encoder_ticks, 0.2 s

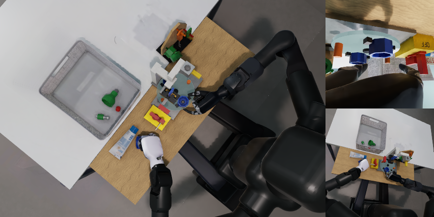R joints -46 -47 74 -28 -103 0 5, 367 -54 89, 74 26 -63, -32 95 1, 55, tips -31 88 162, -35 159 176, -32 94 110, -52 98 108, -68 101 103. L joints -29 50 -44 -25 66 -5 -33, 399 185 14, 32 22 -92, 57 -82 0, 49, tips -7 104 161, -6 175 166, 9 105 109, 27 109 111, 48 115 108. Camera 356 140 1351, 6 -8 -99, -81 -59 0
1529,1511,2888,1726,871,2045,2102,55,-31,88,162,-35,159,176,-32,94,110,-52,98,108,-68,101,103,1722,2612,1545,1767,2796,1995,1675,49,-7,104,161,-6,175,166,9,105,109,27,109,111,48,115,108

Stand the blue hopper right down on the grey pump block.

1529,1511,2888,1726,871,2045,2102,61,-31,89,162,-35,159,176,-32,94,110,-52,98,108,-68,101,103,1722,2612,1544,1769,2797,1991,1680,5,-6,111,159,-5,161,167,9,105,109,27,109,111,48,115,108
